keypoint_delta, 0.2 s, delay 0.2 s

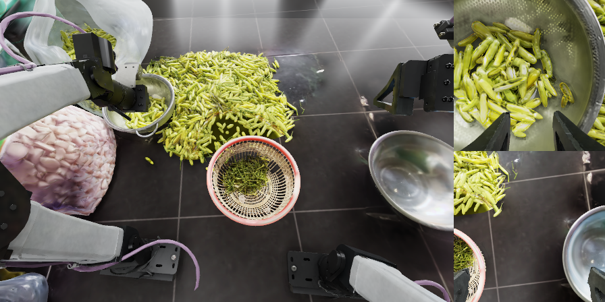R 290 245 203, 2 88 47, 100 1 -7, 90. L -273 435 376, 1 86 51, 100 -1 0, 31. Camera 562, -3 90 44, 100 4 0

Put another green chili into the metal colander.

R500500500 L531489437471485534465485509
